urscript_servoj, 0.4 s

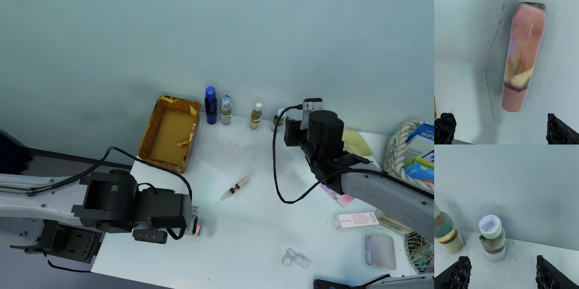R joints 29 95 51 15 14 8, 433 -211 149, 86 19 -47, 21 -98 0, 51. L joints -78 94 74 -64 -11 10, 101 101 126, 21 -6 -98, -98 -5 -21, 69. Camera -5 -52 710, 49 9 -87, 18 -98 0
servoj([0.5046, 1.6576, 0.8979, 0.2551, 0.2396, 0.1387]) # right
rq_move(117) # right
servoj([-1.3541, 1.6378, 1.2916, -1.1164, -0.1978, 0.1730]) # left
rq_move(67) # left

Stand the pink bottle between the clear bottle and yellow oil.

servoj([0.5046, 1.6576, 0.8979, 0.2566, 0.2396, 0.1387]) # right
servoj([-1.3803, 1.7050, 1.2788, -1.0801, -0.2006, 0.2532]) # left
rq_move(68) # left
